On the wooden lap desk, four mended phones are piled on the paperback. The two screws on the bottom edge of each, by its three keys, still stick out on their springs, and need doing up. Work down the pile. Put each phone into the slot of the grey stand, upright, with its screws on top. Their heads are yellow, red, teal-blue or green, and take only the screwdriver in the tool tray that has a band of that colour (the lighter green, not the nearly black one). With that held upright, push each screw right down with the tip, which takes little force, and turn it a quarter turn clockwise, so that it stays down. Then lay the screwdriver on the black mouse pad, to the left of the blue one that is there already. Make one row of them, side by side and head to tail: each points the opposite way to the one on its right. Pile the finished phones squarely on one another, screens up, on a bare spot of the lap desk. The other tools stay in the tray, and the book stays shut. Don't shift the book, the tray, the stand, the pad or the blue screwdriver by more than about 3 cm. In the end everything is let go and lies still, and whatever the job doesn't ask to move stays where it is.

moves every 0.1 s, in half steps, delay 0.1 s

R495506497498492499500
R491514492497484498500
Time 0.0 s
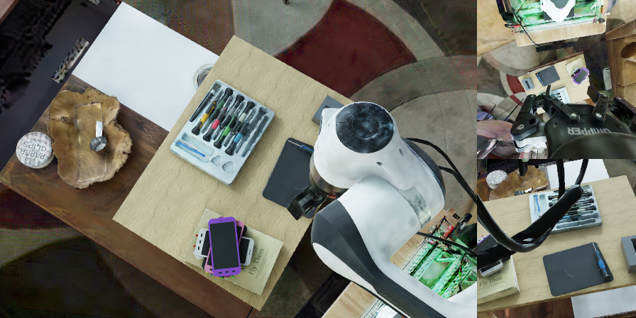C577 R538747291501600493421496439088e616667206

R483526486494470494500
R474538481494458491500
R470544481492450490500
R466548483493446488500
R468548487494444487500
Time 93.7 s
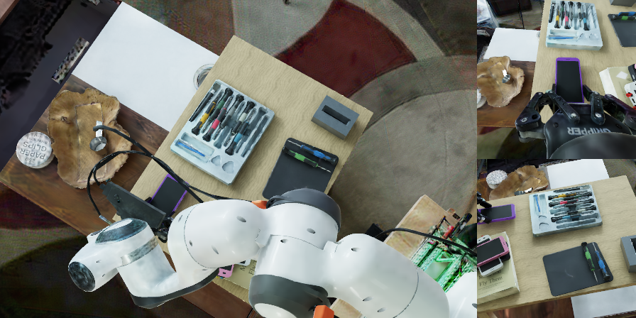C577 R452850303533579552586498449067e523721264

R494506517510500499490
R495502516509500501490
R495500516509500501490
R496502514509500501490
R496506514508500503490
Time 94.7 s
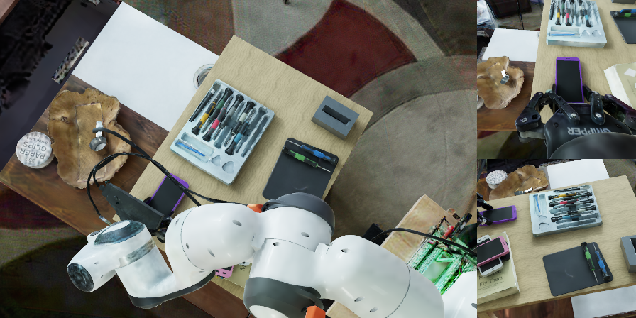C577 R451853303534577554586498448067e521726263

R498506511
R498506511
R499506509
R500504504
R499504502
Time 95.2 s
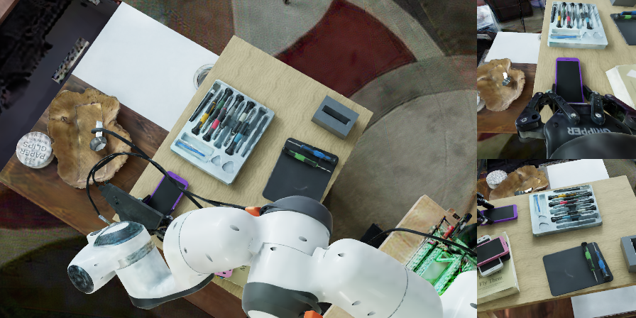C577 R451853305534575556586499448067e520726261

R498504499
R499504497
R499504497
R499504497
R499504497
R499504497
R501504498
R501504498
R501504498497498501521
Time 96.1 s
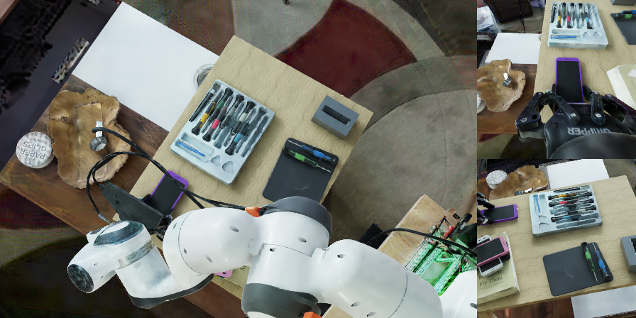C577 R451853305534575556585500448067e520726261

R501504498497498501521
R501504498497498501521
R502500497498498499513
R502492494
R499488494
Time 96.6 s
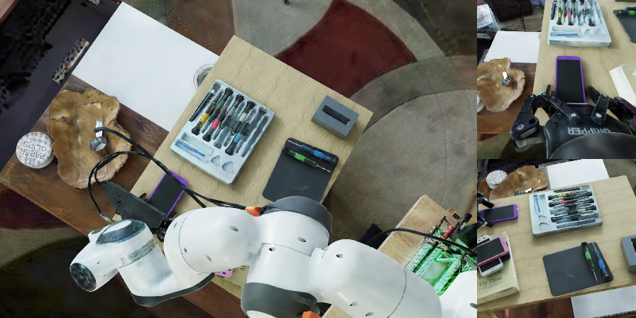C577 R451855306534576556585500448088e520727261

R499488494
R500488496
R501488498
R503490499
R504492500
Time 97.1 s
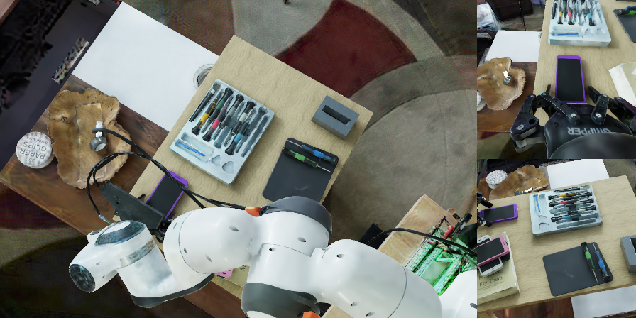C577 R450855305533576555586500449088e520727261

R507494500
R507478497
R506460494
R516438482
R527424470500498500500
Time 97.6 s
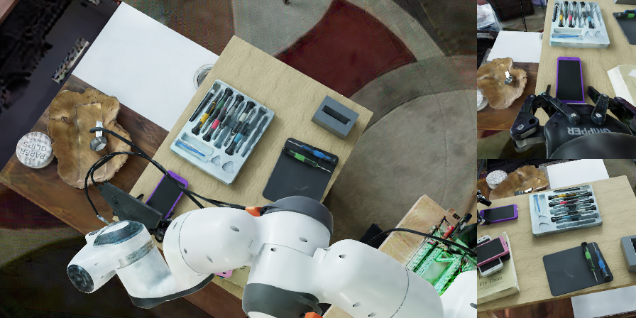C577 R450852305533576556586500449088e521724261

R554414445500492500500
R578410426501488498500
R588420421502486501500
R586430425503486502500
R581440433502486504500
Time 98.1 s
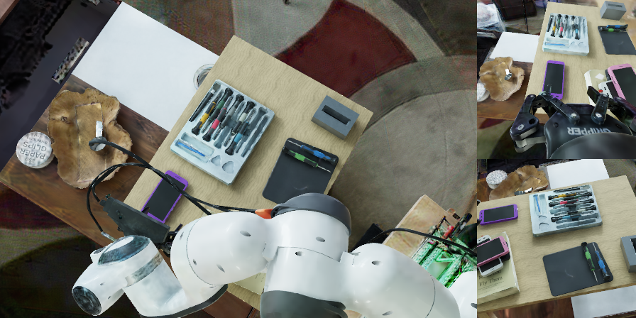C577 R458838293531576557589497455088e526708259

R556460457501490506500
R552464460502490508500
R549464457501490510500
R552462448501488510500
R538468460502490508500
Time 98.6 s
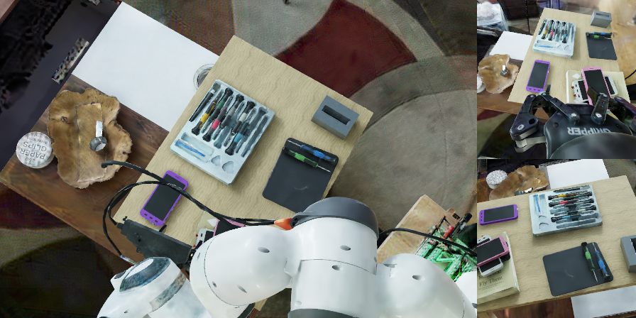C577 R470830283528576559592496461088e534693254

R539466458502488508500
R541466455501488510500
R544466450501486510500
R536470459501490510500
R533474464501490510500
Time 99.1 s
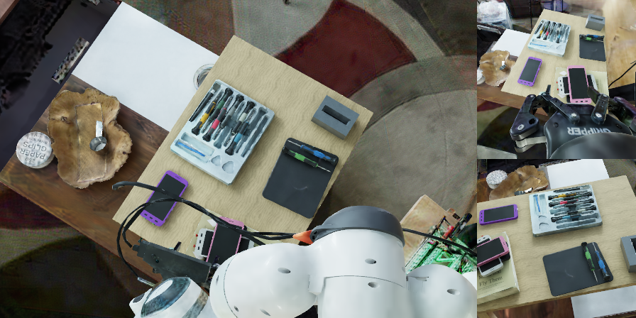C577 R479824273524576561594496467088e541684250

R527478470501492510500
R522484474499492509500
R516486475499494509500
R511490479499496509500
R506492483499496509500
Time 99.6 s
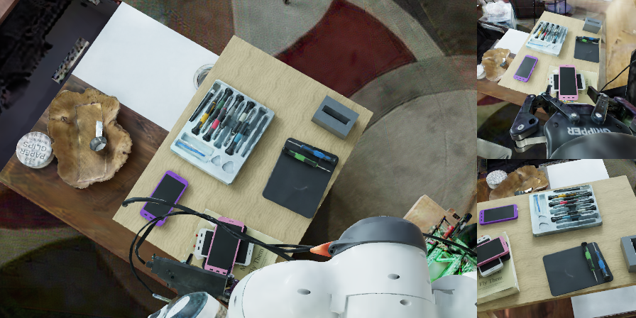C577 R486820267521575562596496472088e546678246

R499494487499498509500
R498500489498498511500
R496504488496498510500
R498506489496498510500
R498506489499498509500
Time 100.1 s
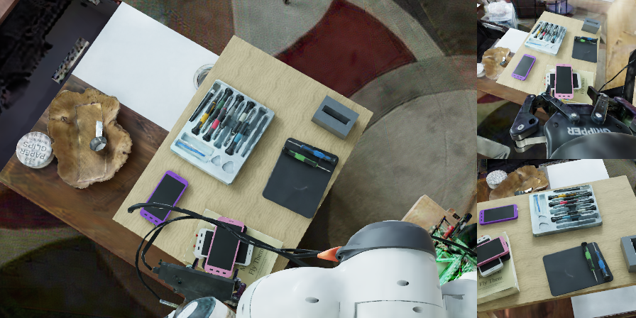C577 R489820265520575563597496474088e548676244

R494504491499498509500
R487502494499498509500
R482502495498498511500
R481500497498498511500
R481500497498498511500
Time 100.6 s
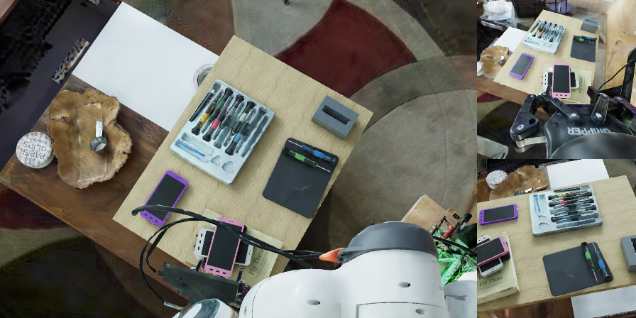C577 R491820264520576562597496475088e549676244

R479500499499498509500
R484500499500500507500
R488502500
R493502500
R496502500
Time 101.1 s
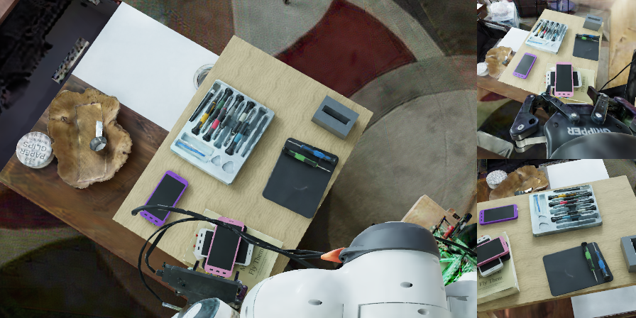C577 R489820264517576562597500475088e549676244

hold
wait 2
R500518507
R504534517
R508556529
R512570536
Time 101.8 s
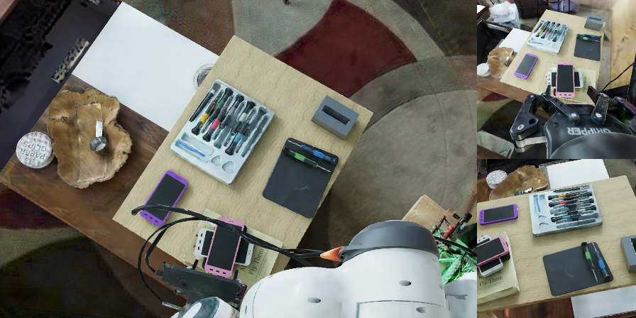C577 R488821265515576563597501476088e548676245

R512574536
R507558526
R501550520
R496544514
R494540513
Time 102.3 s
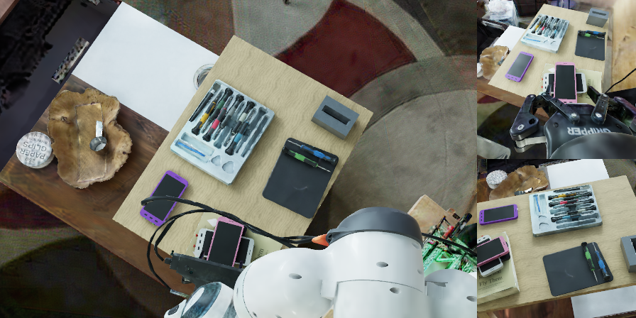C577 R491830271516576563597500475088e544681249

R495538511
R495534511
R496532510500502500500
R496532507
R495530504
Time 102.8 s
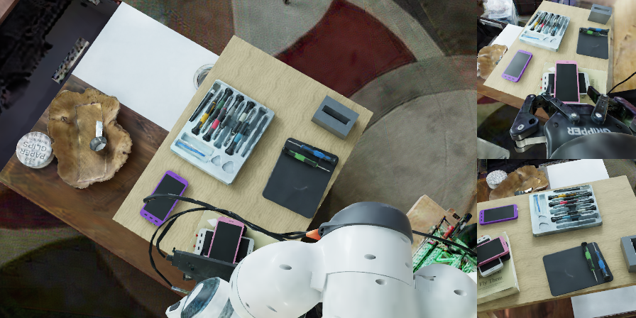C577 R491835272516577562597500475088e542684251

R495528504
R495526504
R495520504
R494516501
R494514501
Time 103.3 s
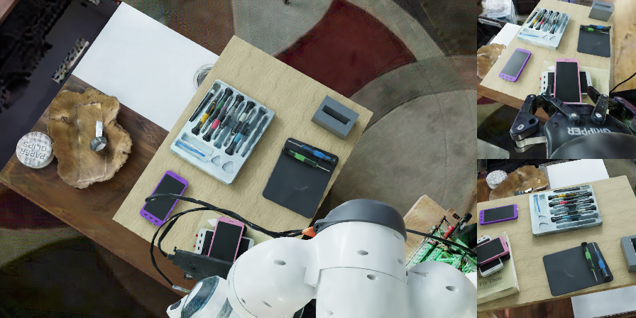C577 R492838273516577562597501474088e540686253

R494512501
R494512501
R496510502
R497508501
R497504501
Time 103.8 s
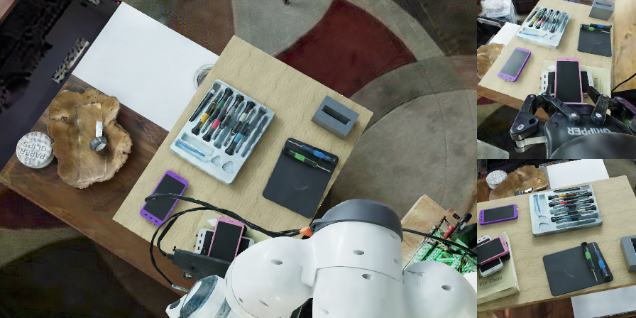C577 R491839273516577562597500474088e539687253

hold
hold
hold
hold
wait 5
R502498501500500500460
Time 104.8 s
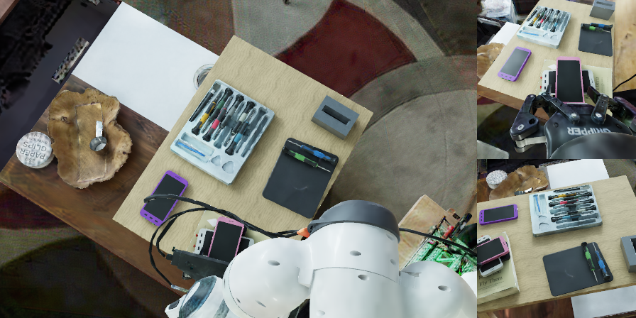C577 R491839273516577562597500474088e538687253

R502498501500500500460
R502498501500500500460
R502498501500500500460
R503498499500500500460
R503498499500500500460
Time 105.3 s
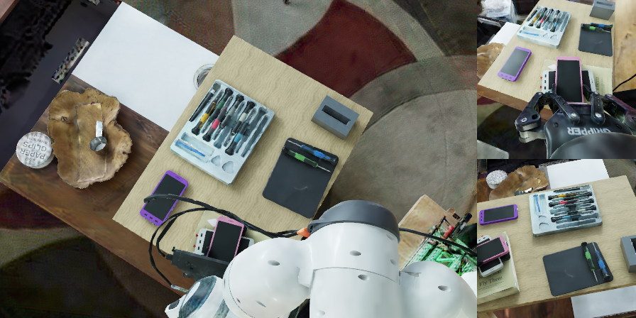C577 R491839273516577562597500474067e538687252

R503498499500500500460
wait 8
R500484504
R498470511503502499490
R497460538509502496490
R498452563515504495490
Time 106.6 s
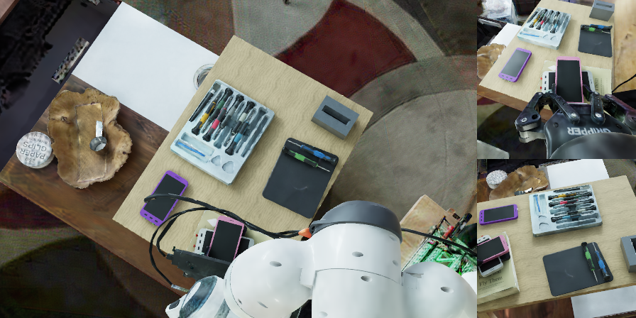C577 R491838274516576563597501474067e539686252

R500454574517504492490
R503460585518504490490
R502464594519504489490
R499468602519504489490
R496476581515502491490
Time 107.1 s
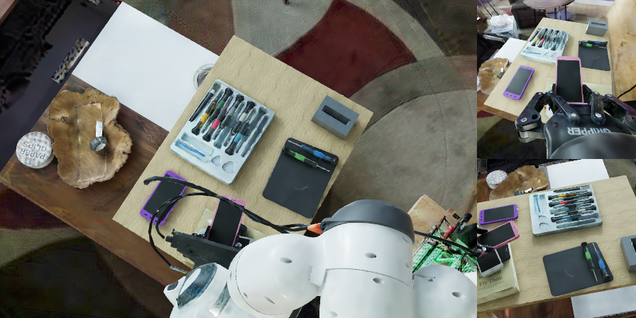C577 R492831286519570569596502471067e542684252

R496480581513502491490
R500480585511502490490
R502478596511502490490
R501482579510502492490
R505482581507502493490
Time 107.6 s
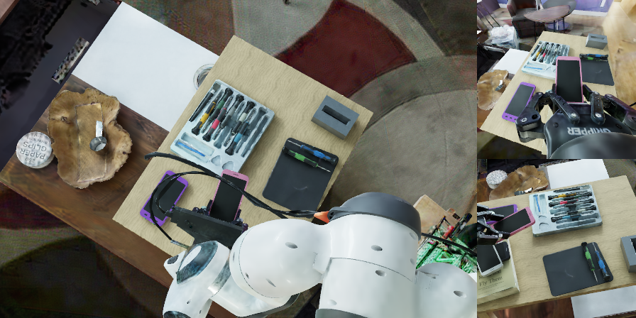C577 R493828301522565573595502469067e543684255

R508484584505502492490
R512482593504504493490
R506486575502502494490
R510486577498502496490
R511488579494502498490
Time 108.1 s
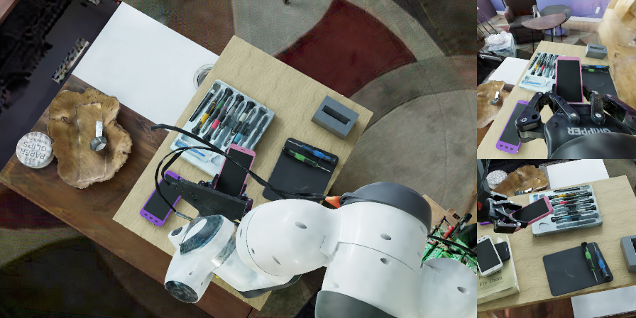C577 R496825316526562574594502465067e545684259

R517486589491502499490
R513488572491502499490
R517488573487502501490
R522490573483502504490
R528488582481502504490
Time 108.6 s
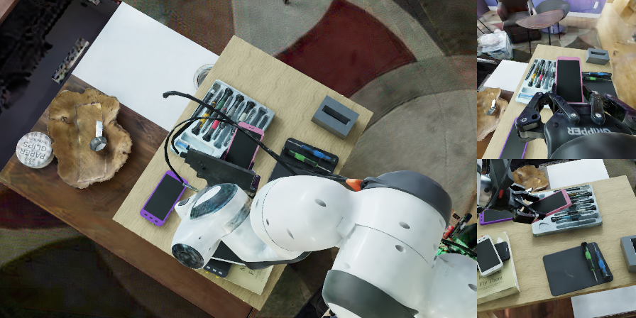C577 R501823329528566570592502462067e550683263

R523490567485502502490
R531490567480502506490
R536492563473504509490
R541492566469506508490
R551488573464506512490
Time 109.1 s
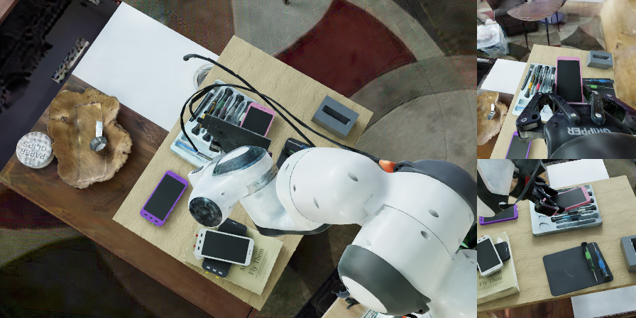C577 R508822341525575561592501460067e557681268

R554488572459506516490
R538492555468504513490
R541492550466502516490
R541496543462502518490
R545496541455502521490
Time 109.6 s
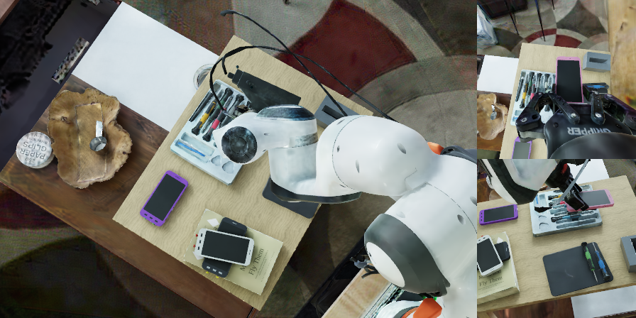C577 R520820352520589541589500455067e568679273

R553494543453502525490
R552494541452502526490
R547496537454500527490
R544500531451500528490
R542506524449500527490
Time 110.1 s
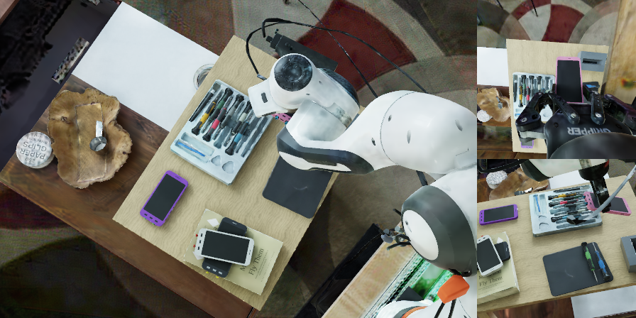C577 R533818359507599514587500451067e581679278

R538510519447500530490
R533510519446500532490
R530510517447500535490
R527508517446500537490e560570569
R526506514447500538490e557578570
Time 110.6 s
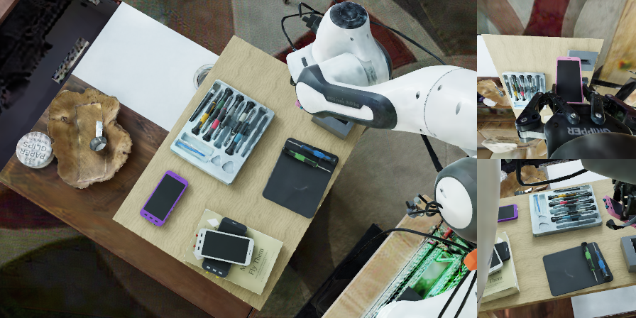C577 R547818361494599485586498448067e594684284

R524504515448500540490
R523504512448502540490
R524502511447502542490
R520502510450502541490
R516502512455502540490
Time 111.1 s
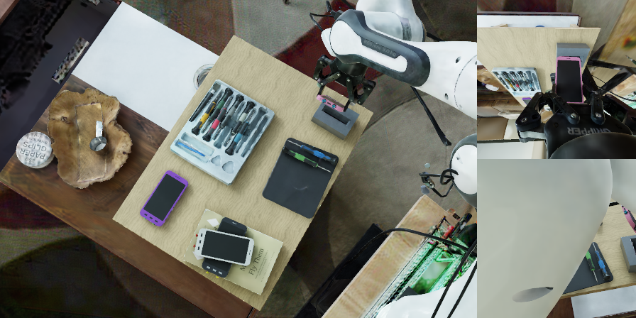C577 R558818360478587457584495447067e603694293

R509502513462502537490
R502500511468500534490
R499498509472500532490
R496496507476500530490
R497494508478500526490
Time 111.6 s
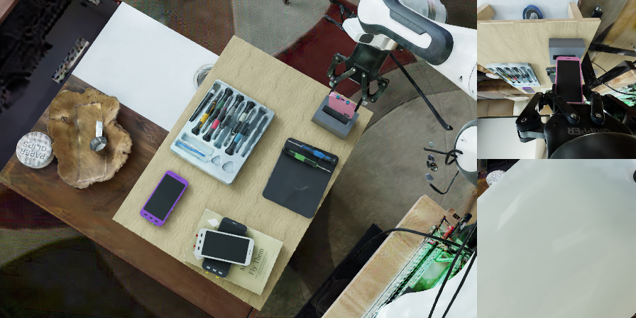C577 R563820360466574442584495446067e609707300

R493494507482500524490
R496496507485500524490
R497498505485500524490
R495496504486500522490
R492494505489500521490
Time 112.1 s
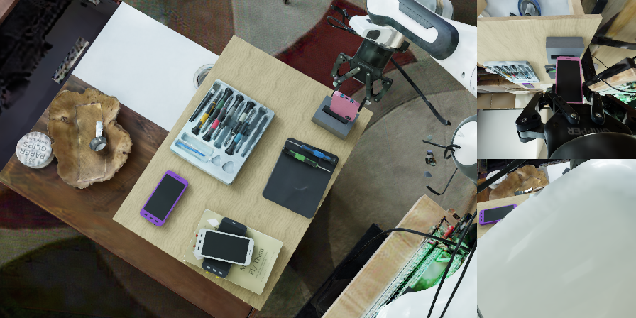C577 R565821360462567436584495446067e611714303

R490492505491500518490
R488490504494500517490
R486488503494500517490
R487488501495500516490
R491492504496500514490
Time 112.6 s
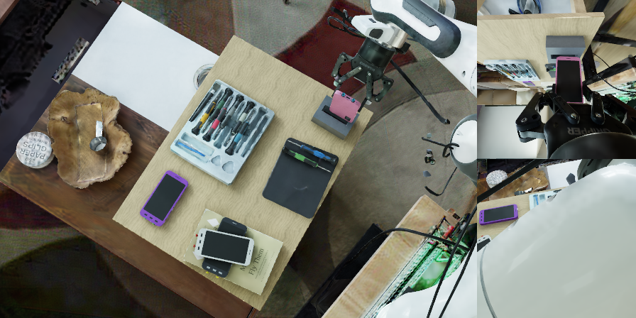C577 R565821360460564435584497445067e612717303

R495496504497500508490
R498498503
hold
hold
hold
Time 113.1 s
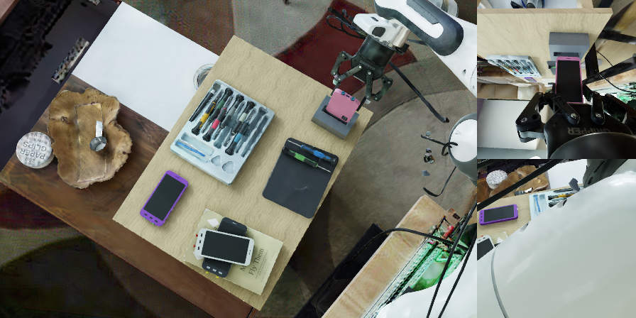C577 R564820361456561434584500445067e612720304

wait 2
R497502501
R497504501500498500490
R499506502
R499508502
R502512501
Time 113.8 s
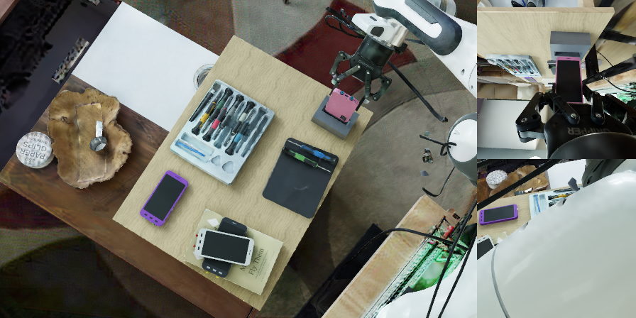C577 R563820361457561434584500446067e611720304

R502512501
R503518502
R503520502
R503526502
R503532502
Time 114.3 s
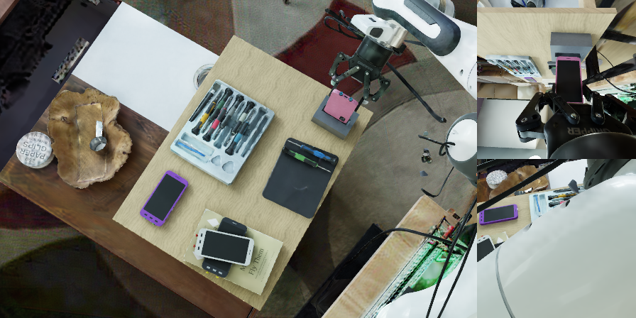C577 R563822361456560433584501446067e611721305

R505536503
R504538505
R504542505
R504548505e508530505
R504554505e508532505
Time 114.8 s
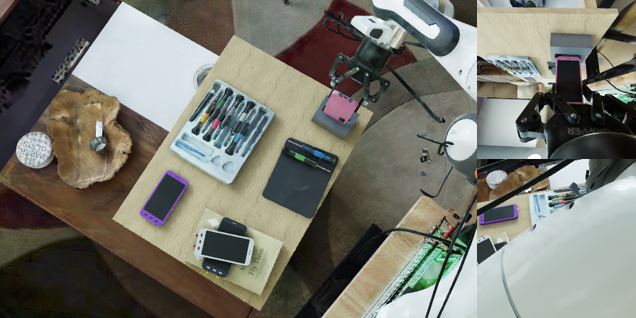C577 R563822360456559433584501446067e611723305

R504558505
R502560504
R502564504505500496490
R502564504505500496490
R502564504506500494490
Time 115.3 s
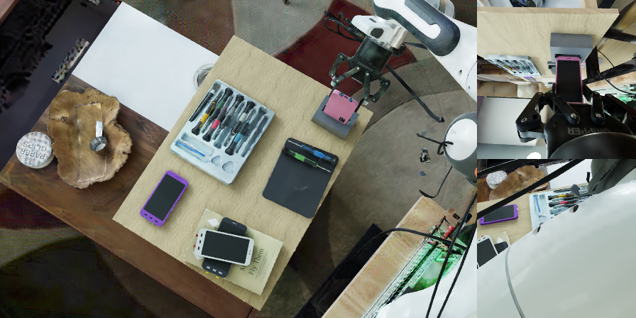C577 R563822361455558432584501446067e611724305

R502564504506500494490
R502564504506500494490
R502564504506500494490
R502564504506500494490
R502564504506500494490
R502564504506500494490
R502564504506500494490
R502564504506500494490
R502564504506500494490
R502564504506500494490
R502564504506500494490
R502564504506500494490
R502564504506500494490
R500500500500500500490
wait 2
R504502500
R507502500
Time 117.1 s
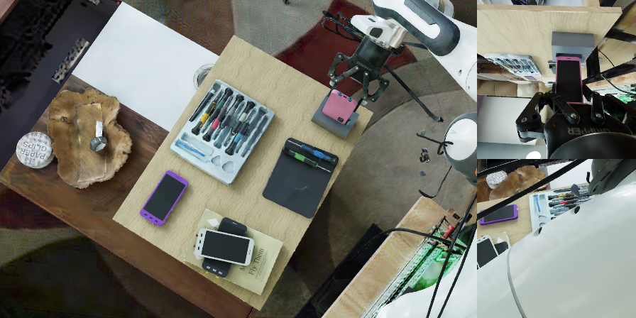C577 R562822361455558432584502446067e611724306

R507504500e500498500
R506502499e496498500
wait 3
R500488500
R500476500
R498476499
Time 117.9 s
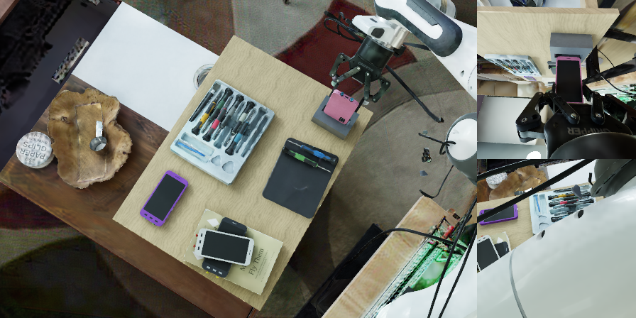C577 R563822361455558432584502446067e612724305

R497478501
R497482501
R497486498
R497488498
R497488498
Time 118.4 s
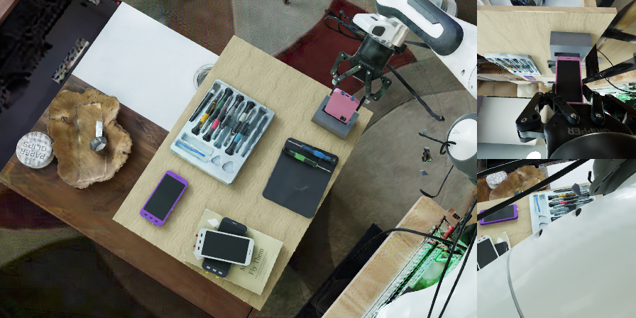C577 R564821361456558432584501446067e612724305

R497490498
R497492498
R499496497
R500500496
R502502494
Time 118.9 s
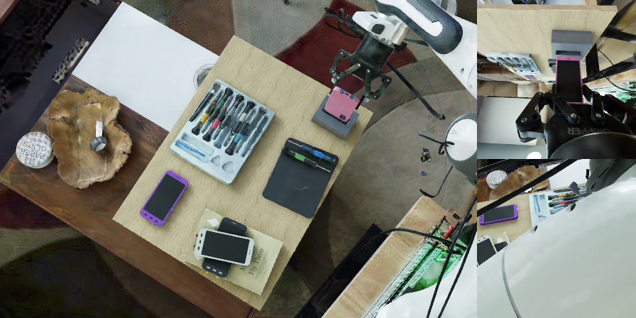C577 R563819361456558432584501446067e611723305

R500502496
hold
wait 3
R501504503506500499490
R502506504508500495490
R502510504508500495490
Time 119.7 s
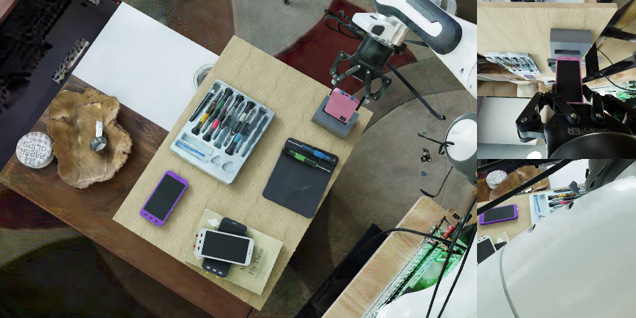C577 R563819360456558432584501446067e611722305

R504512505508500495490
R504514505507500497490
R504516505
R504518505
R503518507
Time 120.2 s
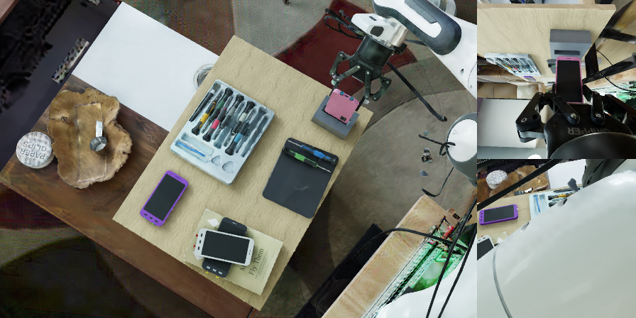C577 R563820360457560432584500446067e611720305

R503522507
R502526508
R502524508
R502528508
R501532510e510522504
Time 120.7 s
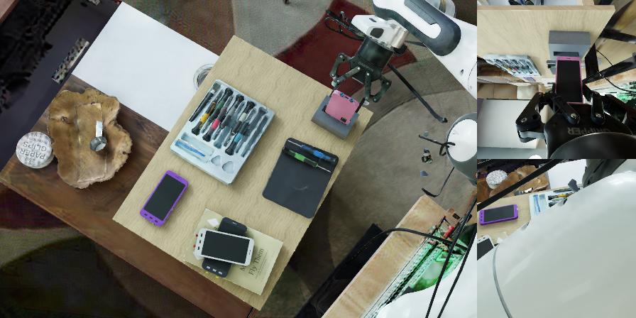C577 R564821360457560433584500446067e611720305

R501534510e511526505
R501532510
R500528512
R500524512
R500522512
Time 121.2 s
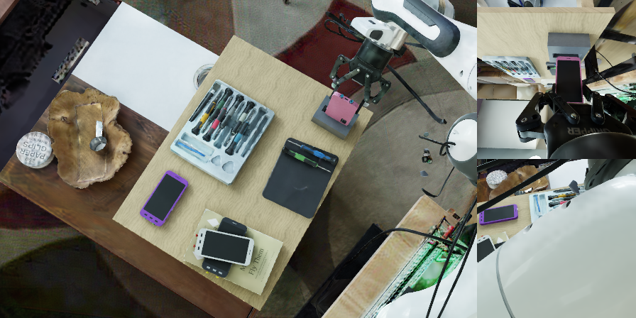C577 R564822359457560433584499446067e612721305

R500522512
R500522512
R499522513
R499522513
R499522513
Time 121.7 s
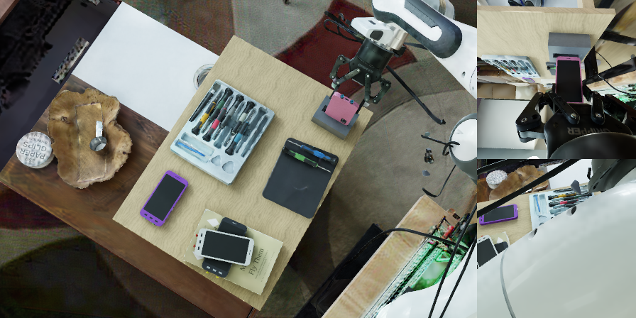C577 R564822359457560433585501447067e613722305

R497522512
R497522512
R497522512
R497522512
R497522512
R497522512
R497508512
R497494512
R497486512
R499476509
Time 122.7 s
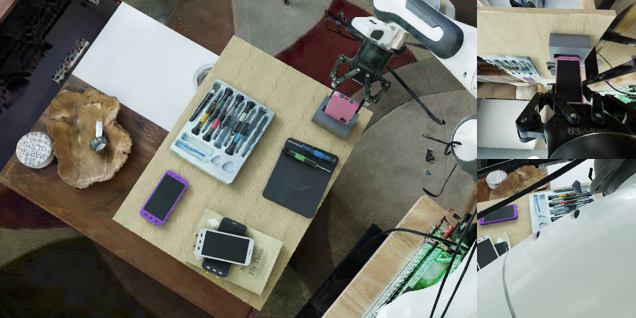C577 R564823360457561434584502447067e613722304

R499472502
R501472498
R504476498
R504476498
R504476498
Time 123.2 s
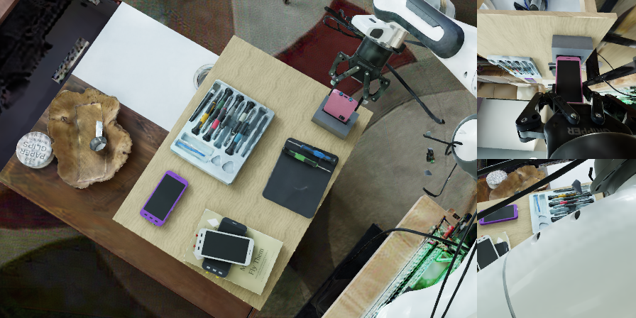C577 R563822361456562435584503446067e613722304

R504476498
R503478495
R503482495
R501486491
R500492488
R499498490
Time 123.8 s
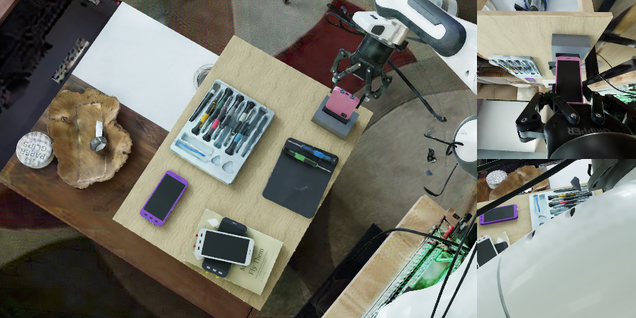C577 R564820362457562435584501446067e613720304

R497500493
R498502496
hold
hold
hold
